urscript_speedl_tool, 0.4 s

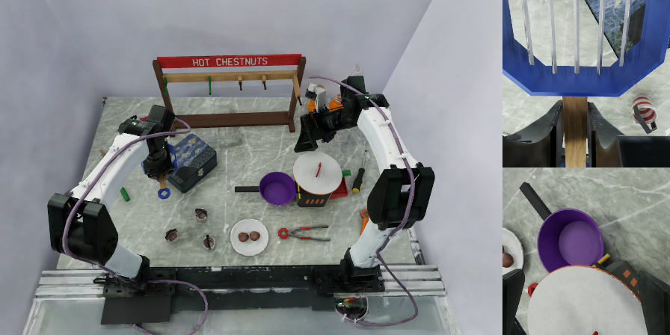R 187 743 547, -69 69 22, 59 36 72, 87. L -245 796 453, -17 95 28, 95 8 29, 16. Camera 953, 3 85 52, 100 -3 0

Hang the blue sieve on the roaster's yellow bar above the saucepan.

speedl(in_tool([-0.008, 0.023, -0.111, -0.06, 0.14, 0.70]), a=5) # right
rq_move(3) # right
speedl(in_tool([0.025, 0.105, -0.011, -0.18, -0.02, 0.71]), a=5) # left
rq_move(255) # left
